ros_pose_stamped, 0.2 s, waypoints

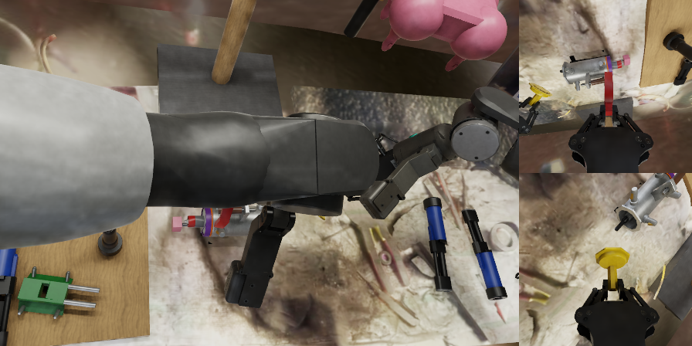R 439 -169 80, 5 42 -90, 66 67 35, 17. L 390 47 169, 32 1 -95, 18 98 7, 12. Camera 154 193 707, 43 -30 -85, -11 -95 28
right_pose: {position: {x: 0.4391, y: -0.1693, z: 0.0804}, orientation: {x: -0.348, y: -0.912, z: -0.212, w: 0.053}}
right_gripper: {position: 0.0170}
left_pose: {position: {x: 0.3899, y: 0.0473, z: 0.1694}, orientation: {x: 0.093, y: 0.982, z: 0.022, w: 0.161}}
left_gripper: {position: 0.0116}

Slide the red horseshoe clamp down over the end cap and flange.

right_pose: {position: {x: 0.4199, y: -0.1567, z: 0.0610}, orientation: {x: -0.481, y: -0.807, z: -0.285, w: 0.189}}
right_gripper: {position: 0.0000}
left_pose: {position: {x: 0.3928, y: -0.0361, z: 0.1381}, orientation: {x: 0.048, y: 0.988, z: 0.008, w: 0.150}}
left_gripper: {position: 0.0000}
